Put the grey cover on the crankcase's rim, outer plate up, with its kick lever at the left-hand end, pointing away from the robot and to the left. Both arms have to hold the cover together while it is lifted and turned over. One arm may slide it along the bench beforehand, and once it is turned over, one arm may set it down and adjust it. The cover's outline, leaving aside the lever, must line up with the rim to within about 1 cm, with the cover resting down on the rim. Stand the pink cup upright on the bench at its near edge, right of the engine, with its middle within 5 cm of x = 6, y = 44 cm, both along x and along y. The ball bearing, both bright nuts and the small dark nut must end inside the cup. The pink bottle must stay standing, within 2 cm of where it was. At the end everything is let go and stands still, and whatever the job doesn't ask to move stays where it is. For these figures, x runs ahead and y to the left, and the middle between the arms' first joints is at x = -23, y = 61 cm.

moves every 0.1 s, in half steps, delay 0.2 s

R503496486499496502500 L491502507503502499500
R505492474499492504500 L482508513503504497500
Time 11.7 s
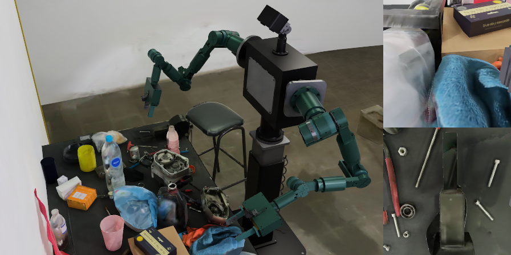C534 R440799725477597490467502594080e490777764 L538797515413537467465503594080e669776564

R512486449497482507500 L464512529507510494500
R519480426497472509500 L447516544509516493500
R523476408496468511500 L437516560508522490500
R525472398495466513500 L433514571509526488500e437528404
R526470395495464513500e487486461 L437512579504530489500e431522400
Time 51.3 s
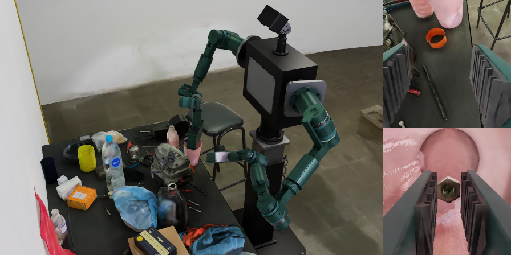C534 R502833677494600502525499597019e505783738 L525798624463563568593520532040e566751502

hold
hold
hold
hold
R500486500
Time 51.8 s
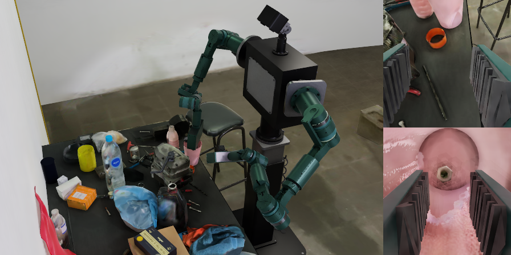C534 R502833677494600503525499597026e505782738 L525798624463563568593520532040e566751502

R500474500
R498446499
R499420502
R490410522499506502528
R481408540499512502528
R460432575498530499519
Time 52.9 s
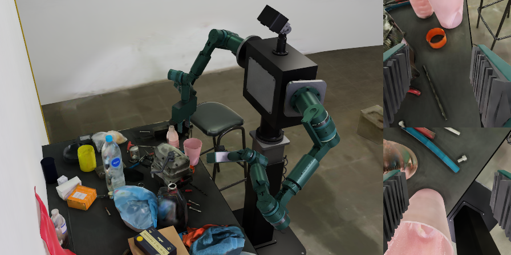C534 R486810701495600505567500574054e496780746 L525798624463563568593520532040e566751502

R430608534503548499500
R453592519500528500500
R476554506500512500500
R495522502
R498506499
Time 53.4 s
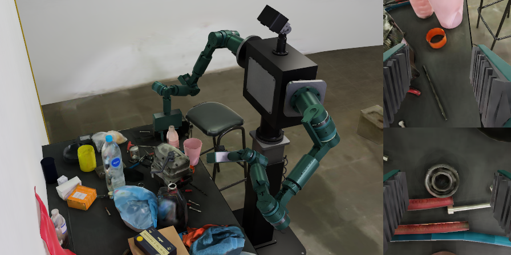C534 R466835712498600507594499535054e501784761 L525798624463563568593520532040e566751502

hold
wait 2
R498508499498502499495
R498514499496502500495
R499522497494500500492
R499528497494500498494
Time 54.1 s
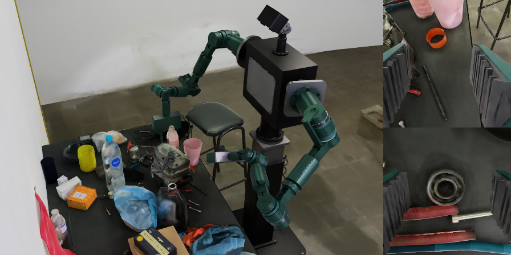C534 R465838712498600506594499534051e502784762 L525798624463563568593520532040e566751502

R500528494
R503526493
R502520494
R501514496
R501506498
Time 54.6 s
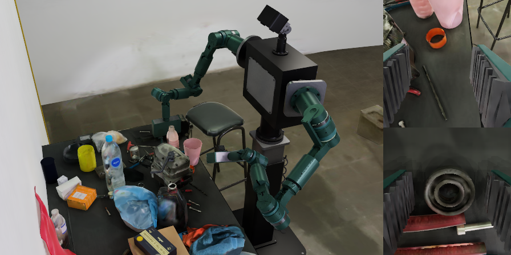C534 R465845711499600503594500534046e505785763 L525798624463563568593520532040e566751502

hold
R500500500500500500495
R502500501500500500495
R500500500500500500490
R500500500500500500490
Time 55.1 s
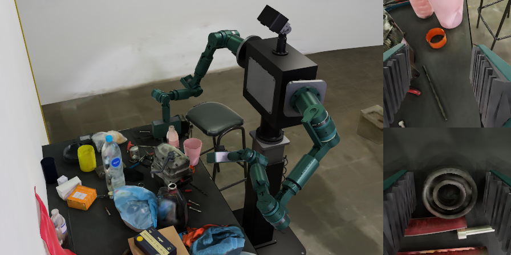C534 R465846710499600503594500534043e505786762 L525798624463563568593520532040e566751502

R500500500500500500490
R500500500500500500490
R500500500500500500490
R500500500500500500495
R499492502500500500495
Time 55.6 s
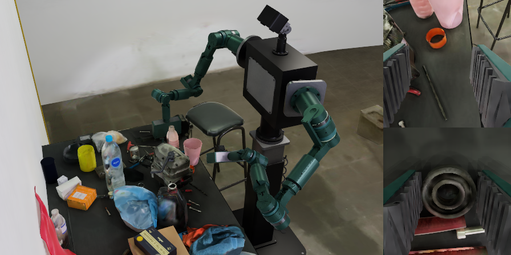C534 R465846710499600503594500534035e505786762 L525798624463563568593520532040e566751502

R499486504500500500495
R504462506502500501505
R512438507
R541408494
R566386482
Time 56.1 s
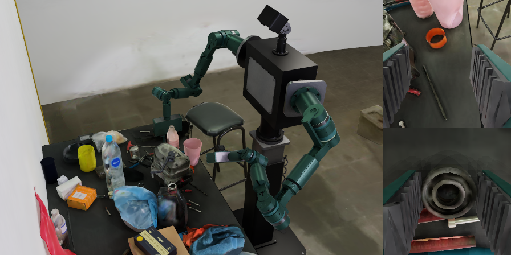C534 R467840711500600504594499535035e504785761 L525798624463563568593520532040e566751502

R588386454502498501500
R603392429504498501500
R599424400
R589460382502498501500
R566508392
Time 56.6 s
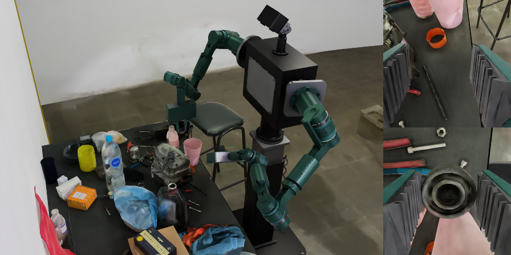C534 R488812700499600506594499534035e503783745 L525798624463563568593520532040e566751502

R547546409
R528572447
R513584475
R505576493
R502562501
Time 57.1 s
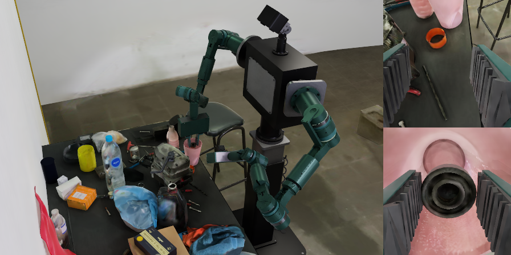C534 R501821676498600506594500535035e513783728 L525798624463563568593520532040e566751502

R501538503
R502520501
R500508500502500501514
R501500503502500501506
R500498500
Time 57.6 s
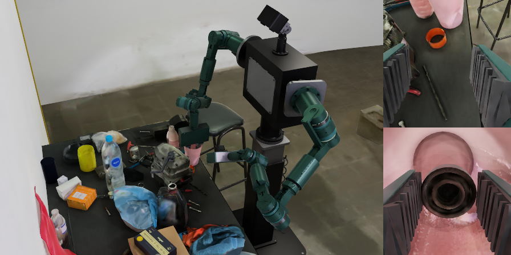C534 R501833676498600507594499535038e517786732 L525798624463563568593520532040e566751502

hold
hold
hold
R502488501
R500474500
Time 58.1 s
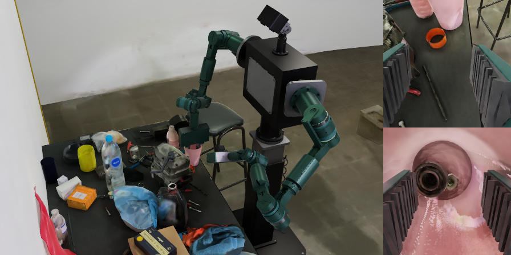C534 R501833677498600508594499535041e517786732 L525798624463563568593520532040e566751502

R498446499
R500422500
R492412516500500500505
R484408532500498500505
R466436568497498501500
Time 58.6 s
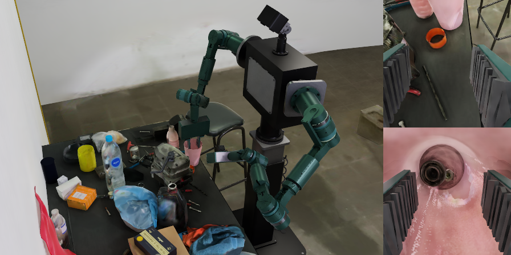C534 R502820678498600508594499535042e513783729 L525798624463563568593520532040e566751502

R456462597497496501500
R447512613499494497500
R440550614496494499500
R444588599500494500500
R451614574501494498500e516510636
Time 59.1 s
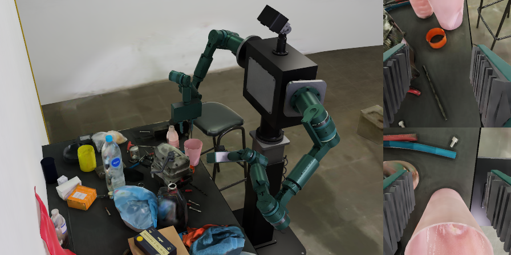C534 R491811699498600505592499539046e504783741 L525798624463563568593520532040e566751502

R464602544e516504595
R478584526500498500500
R490550511
R498520506
R498506499
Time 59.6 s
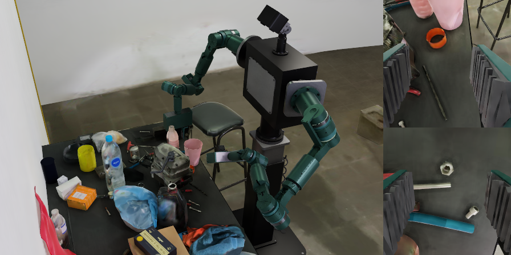C534 R480835713499600504590499543046e507786767 L525798624463563568593520532040e566751502

hold
hold
hold
R499508502500500500495
R496516505498500499495
R496524505498500499490
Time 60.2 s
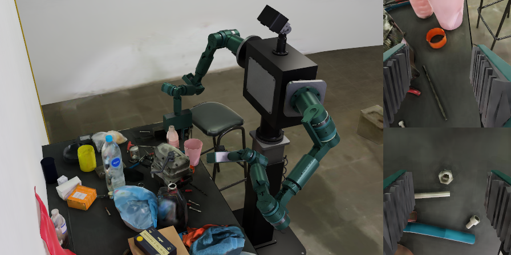C534 R480837713499600504590500543045e508786769 L525798624463563568593520532040e566751502

R497530503500500500490
R501530498500500500490
R504528495500500500490
R504520495500500500492
R503516497
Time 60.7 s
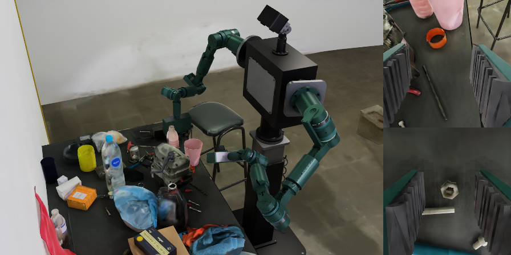C534 R479844714499600503590500543030e510787771 L525798624463563568593520532040e566751502

R501510498
hold
R500502500500500500495
R500502500500500500495
R500502500500500500490
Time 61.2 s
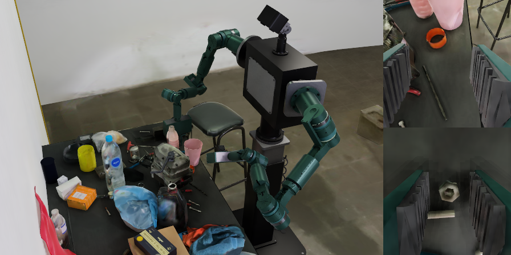C534 R480846713499600503590500543025e511787770 L525798624463563568593520532040e566751502

R500498500500500500490
R500498500500500500491
R502498501500500500492
R502498501500500500493
R500500500500500500494
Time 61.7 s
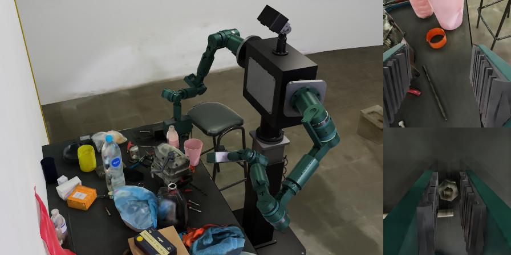C534 R480846713499600503590500543014e511787770 L525798624463563568593520532040e566751502

R500500500500500500495
R500500500501500498505
R499492502
R498486506
R500460504
